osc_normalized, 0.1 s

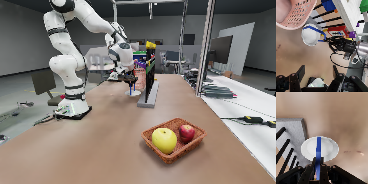R 350 -296 172, 1 51 -86, -100 4 2, 12. L 192 -149 338, 37 -60 -71, 37 -60 71, 69. Camera 556 -1301 454, -14 94 -32, 99 14 0

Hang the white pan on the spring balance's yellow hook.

[0.001, 0.001, -0.006, 0.000, 0.000, 0.000, 0.99, 0.000, 0.000, 0.000, 0.000, 0.000, 0.000, -0.58]
